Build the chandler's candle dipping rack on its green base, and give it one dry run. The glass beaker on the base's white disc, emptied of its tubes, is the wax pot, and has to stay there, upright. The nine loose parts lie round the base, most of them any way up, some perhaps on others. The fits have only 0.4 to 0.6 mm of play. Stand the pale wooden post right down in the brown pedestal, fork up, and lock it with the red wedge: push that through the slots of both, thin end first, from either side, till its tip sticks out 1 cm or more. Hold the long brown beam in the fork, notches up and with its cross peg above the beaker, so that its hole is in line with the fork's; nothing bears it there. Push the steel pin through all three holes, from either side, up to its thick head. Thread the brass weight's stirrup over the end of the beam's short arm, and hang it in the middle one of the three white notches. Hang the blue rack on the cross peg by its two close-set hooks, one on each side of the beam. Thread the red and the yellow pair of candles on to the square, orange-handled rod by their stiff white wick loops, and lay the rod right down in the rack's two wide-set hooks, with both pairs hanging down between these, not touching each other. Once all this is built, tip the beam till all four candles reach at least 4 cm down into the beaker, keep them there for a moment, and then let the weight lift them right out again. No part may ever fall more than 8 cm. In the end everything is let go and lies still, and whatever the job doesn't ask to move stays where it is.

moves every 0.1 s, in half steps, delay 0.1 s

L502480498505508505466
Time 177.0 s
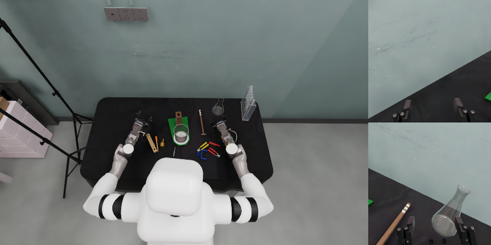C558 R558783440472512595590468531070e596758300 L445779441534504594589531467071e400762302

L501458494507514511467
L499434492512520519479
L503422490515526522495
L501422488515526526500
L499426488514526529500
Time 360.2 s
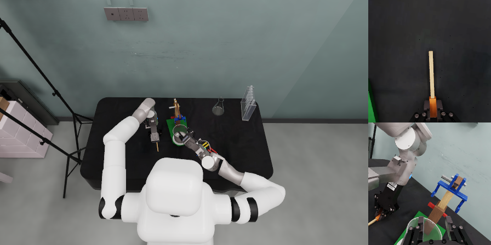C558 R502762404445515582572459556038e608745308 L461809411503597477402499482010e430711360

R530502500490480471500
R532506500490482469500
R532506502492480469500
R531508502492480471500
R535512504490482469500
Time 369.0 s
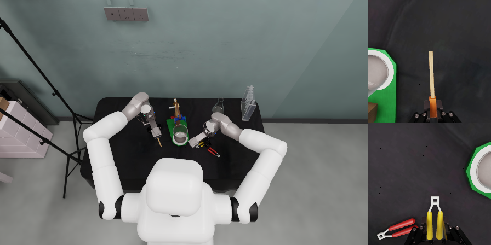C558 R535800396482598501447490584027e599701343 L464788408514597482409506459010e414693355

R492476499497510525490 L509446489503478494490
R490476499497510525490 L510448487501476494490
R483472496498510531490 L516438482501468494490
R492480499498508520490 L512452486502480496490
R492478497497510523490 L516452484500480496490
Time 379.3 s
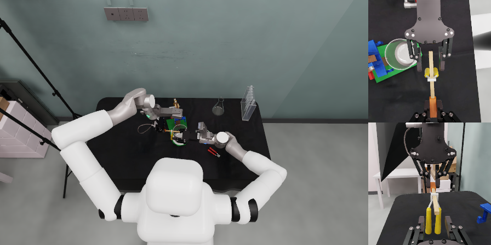C558 R490757391401501511511500599036e607731327 L478747393526597496490499401011e404665338

R558504495499502492500
R554508495498502486500
R550510496497502476500
R546516498496502468500
R548516498498506466500
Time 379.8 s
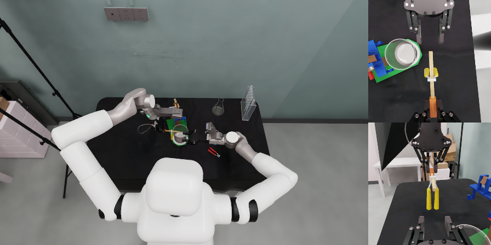C558 R504760390402515512512502599036e615724320 L478747393526597496490499401011e404665338

R552518498500508466500
R558524497500508466500
R560526499500510464500
R562530498500512466500
R562530496500512470500
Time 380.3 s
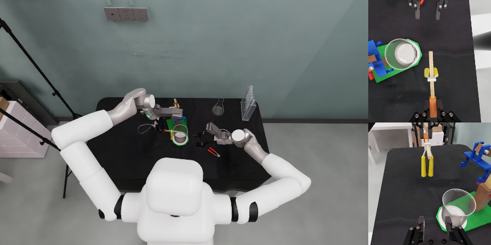C558 R519767389413546518520498598036e621715313 L478747393526597496490499401011e404665338

R542522497500508480500
R532516498500504484500
R536522498500504482500
R526514499534476480500
R508502501568446478500
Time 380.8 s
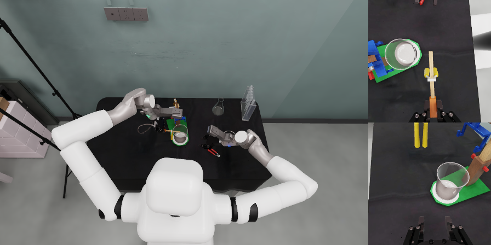C558 R530774388424561523521489597036e624711308 L478747393526597496490499401011e404665338

R500500500576438477500
R500500500576438477500
R498500500576438477500
R500500502576438477500
R498498500576438477500
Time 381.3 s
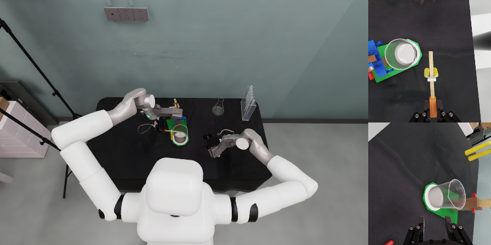C558 R530775388425562523466434567036e624711308 L478747393526597496490499401011e404665338

R498498500576438477500
R498498498570442479500
R498498498543464487500
R498500498541466487500
R498500498535470490500
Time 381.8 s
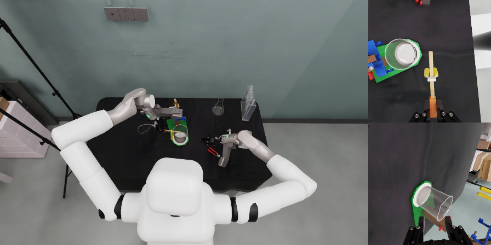C558 R531775388425562524434426487036e623712309 L478747393526597496490499401011e404665338

R498500496541464487500
R498500498535470490500
R496498498545462487500
R496500498568444480500
R496498497576436477500
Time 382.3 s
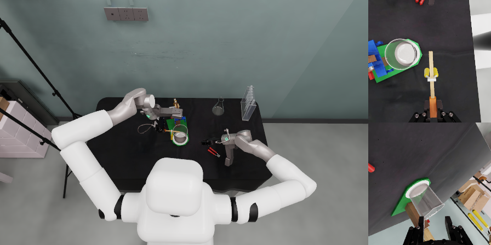C558 R531775389425562524439451437036e623712309 L478747393526597496490499401011e404665338

R516512496540464477500
R534524496506496479500
R548536498495506474500
R554542497494504470500
R536526500498502480500
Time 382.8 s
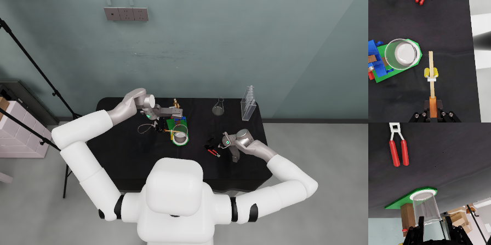C558 R539781388435573523447480417036e623711309 L478747393526597496490499401011e404665338

R532528500495504476500
R544542499492504467500
R538542499492502465500
R532538502492504469500e487514526
R516522502496502480500e490512517
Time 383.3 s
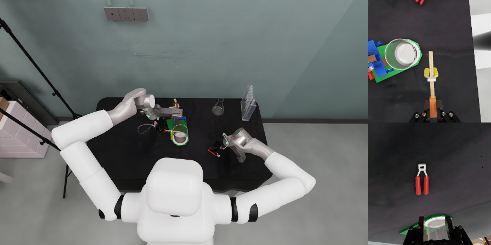C558 R550791387458589520440490420036e622711313 L478747393526597496490499401011e404665338

R508522501498502486500
R512526501498502484500
R510526499496502486500
R508520499497502488500
R504514500499500492500
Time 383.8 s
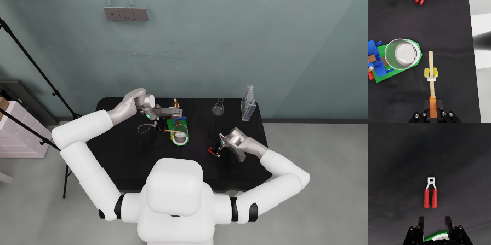C558 R554797388472594519438497422036e620713317 L478747393526597496490499401011e404665338

R500512500
R502516500500500496500e495490513
R502518500e494488515
R500512504500500496500
R500508504
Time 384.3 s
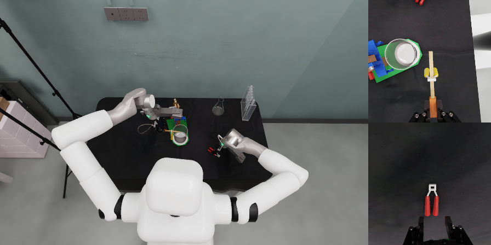C558 R554801388476595518438499422036e619712319 L478747393526597496490499401011e404665338

R500504500
hold
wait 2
R498516502
R495528505
R494524501
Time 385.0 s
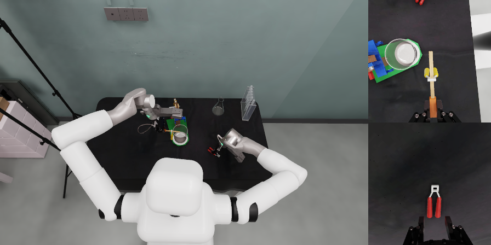C558 R554803389476595519437500422036e618713320 L478747393526597496490499401011e404665338

R496520500500502498500
R497518504
R494518501e494496513
R494516503e494492513
R498512504
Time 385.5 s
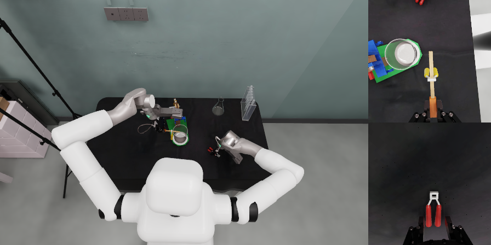C558 R553808389477596518437500423036e616714323 L478747393526597496490499401011e404665338

R497512504
R497514504
R496510500
R498504498
hold
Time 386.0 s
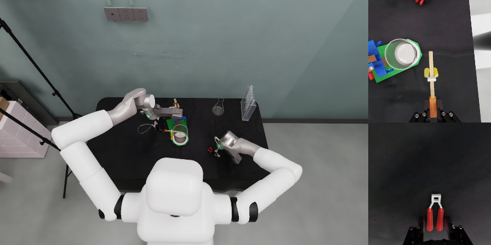C558 R552810390478596519437500423036e615715324 L478747393526597496490499401011e404665338

hold
hold
hold
R498502500
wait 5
R500502500500500500464
R500502500500500500464
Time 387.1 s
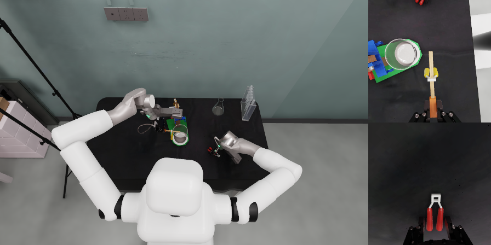C558 R552811390477596519437500423032e615715324 L478747393526597496490499401011e404665338

R502500500500500500474
R502500500500500500474
R502500500500500500474
hold
hold
hold
hold
R500500500
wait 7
R500486500
R500472500
R490456503499498510490
R482446504498496518490
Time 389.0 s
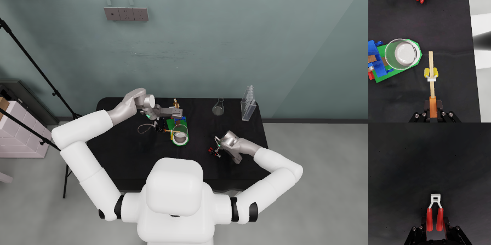C558 R553809389478596518437500423028e615714324 L478747393526597496490499401011e404665338

R479446509499494526490
R471450508498492534490
R473454507498494536490
R473454507501496538490
R468456506503496538490
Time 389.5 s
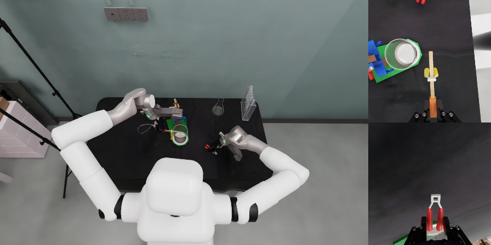C558 R544796389450586512445480419028e619710320 L478747393526597496490499401011e404665338

R470462502505498538490
R466462500505500538490
R468464500504500536490
R464464500506500535490
R464464500508502535490
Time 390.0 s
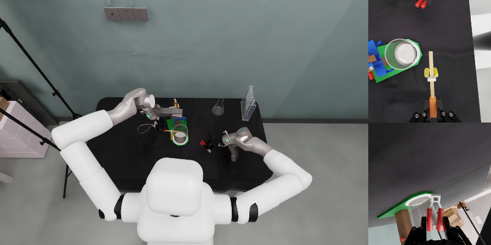C558 R536786389426566514455467417028e620712316 L478747393526597496490499401011e404665338

R469472498508502529490
R477480497505502522490
R488488499462522521490
R496494500422542520490
R500498502412548519490
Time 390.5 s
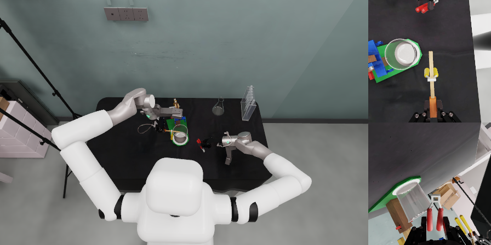C558 R529780389413547517455443431028e621715314 L478747393526597496490499401011e404665338

R498496502412548519490
R500500502410548519490
R498498500412548519490
R500500500408548519490
R500500498410548519490
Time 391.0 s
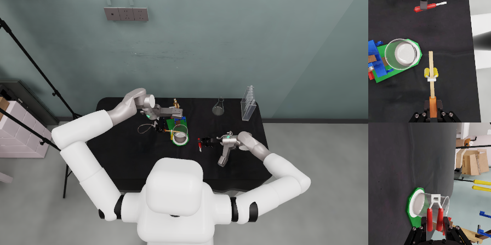C558 R528779389413546518456411516028e620715314 L478747393526597496490499401011e404665338

R502498500433534514490
R502498500431536514490
R502500504455524508490
R500498500447528508490
R498498504419544516490
